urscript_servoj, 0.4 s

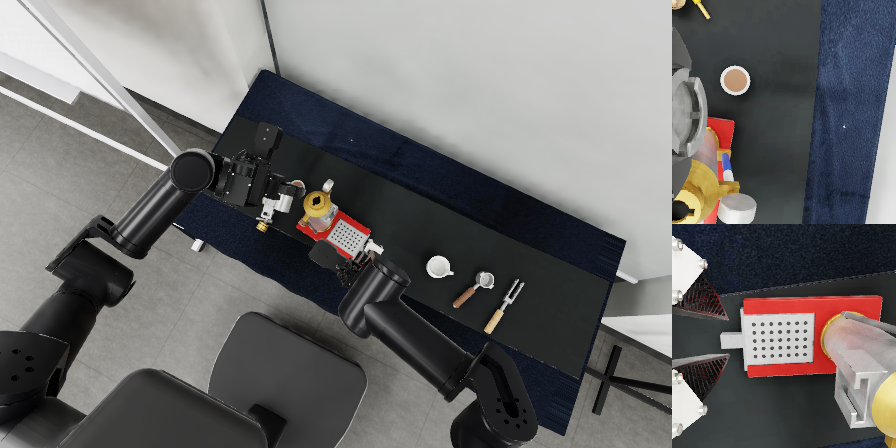R joints -64 -31 93 -104 -41 68 0, 469 -62 90, 34 12 -93, 93 -15 32, 36. L joints -31 28 -23 -84 93 65 56, 527 187 204, 38 -13 -92, 5 -99 16, 68. Camera 273 -83 1174, 22 12 -97, 45 -89 -1
servoj([-1.1132, -0.5421, 1.6234, -1.8152, -0.7106, 1.1876, -0.0008]) # right
rq_move(145) # right
servoj([-0.5425, 0.4816, -0.4058, -1.4675, 1.6218, 1.1326, 0.9733]) # left
rq_move(48) # left

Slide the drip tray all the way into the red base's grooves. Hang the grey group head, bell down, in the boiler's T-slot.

servoj([-0.9779, -0.6495, 1.5795, -1.9930, -0.6972, 1.1910, -0.2464]) # right
servoj([-0.5279, 0.4659, -0.3703, -1.5618, 1.6925, 1.1331, 1.0090]) # left
rq_move(172) # left
